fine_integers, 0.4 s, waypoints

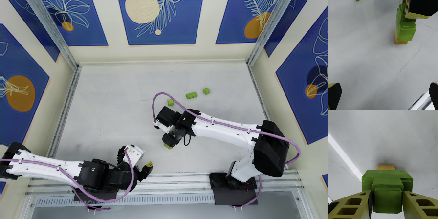R 180 -32 99, 16 21 -97, 80 -60 0, 31. L 91 98 118, 63 -50 -60, -62 -78 -1, 92. Camera -112 -6 851, 51 0 -86, -2 -100 -1
17957,-3185,9895,-26875,-13435,-3549,3100,9147,9770,11789,24315,-8548,12173,9223

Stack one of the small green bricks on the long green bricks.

17748,-3552,9593,-26987,-13499,-3322,4978,9150,9767,11800,24305,-8559,12204,9300
